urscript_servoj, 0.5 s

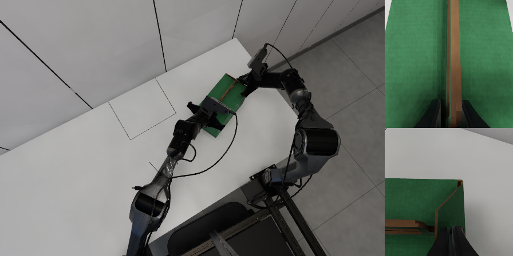R joints -31 95 -63 53 46 -89, 399 -400 197, 66 28 -70, 40 -92 1, 0. L joints -53 136 -124 -16 37 24, 350 -237 167, 27 -68 -68, -93 -37 -1, 13. Camera 79 19 1038, 27 -16 -95, -51 -86 0
servoj([-0.5348, 1.6606, -1.0931, 0.9275, 0.8104, -1.5452]) # right
rq_move(255) # right
servoj([-0.9211, 2.3816, -2.1693, -0.2760, 0.6481, 0.4207]) # left
rq_move(221) # left

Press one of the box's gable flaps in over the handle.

servoj([-0.5112, 1.6373, -1.0500, 0.9494, 0.7761, -1.5494]) # right
servoj([-0.9231, 2.3799, -2.1749, -0.2730, 0.6506, 0.4178]) # left
rq_move(222) # left
